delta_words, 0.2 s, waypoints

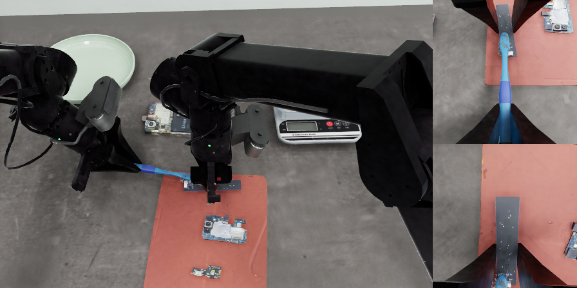R -11 597 406, 0 100 -2, 3 -2 -100, 19. L -132 566 417, 68 73 -5, -8 0 -100, 10. Camera 612, 0 78 63, 100 0 0

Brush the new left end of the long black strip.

R right 4 away 1 cw 1 tipright 1 close 4 L up 2 away 1 tipleft 2 close 10
